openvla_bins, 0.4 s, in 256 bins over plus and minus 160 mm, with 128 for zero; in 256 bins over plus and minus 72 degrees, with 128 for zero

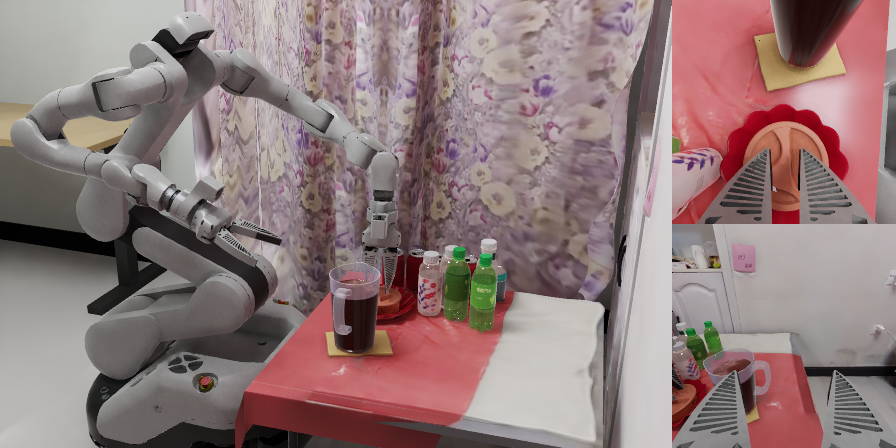R -160 60 1680, 87 46 -17, -35 32 -88, 119. L 116 173 2015, -4 99 12, -99 -6 16, 36. Camera 930, 0 -94 -34

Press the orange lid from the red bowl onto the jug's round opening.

128 128 128 128 128 128 252 127 143 130 128 128 128 0
